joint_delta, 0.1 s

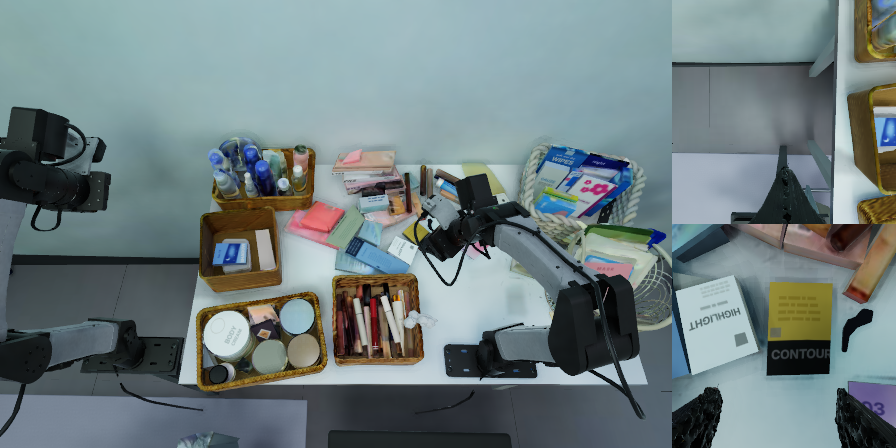R joints 15 78 48 -40 -13 -27, 266 -287 73, 25 30 -92, 71 -71 -4, 66. L joints -4 71 94 -89 -2 -4, 235 391 288, 39 1 -92, 1 -100 0, 0. Camera -153 -43 950, 46 -1 -89, 2 -100 2

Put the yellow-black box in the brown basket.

R496519500538496484501
